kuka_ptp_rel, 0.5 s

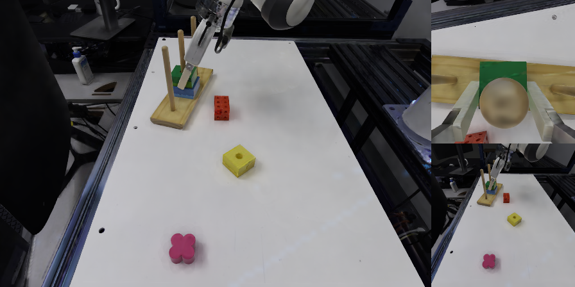R joints -41 30 23 -123 -57 174 89, 628 -136 67, 41 -8 -91, -19 -98 0, 59. Camera 563 449 416, -2 -69 -72, -100 1 3

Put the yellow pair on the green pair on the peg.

PTP_REL {A1 -0.12, A2 0.06, A3 0.03, A4 -0.07, A5 -0.02, A6 0.19, A7 -0.08}
GRIP(77.3)
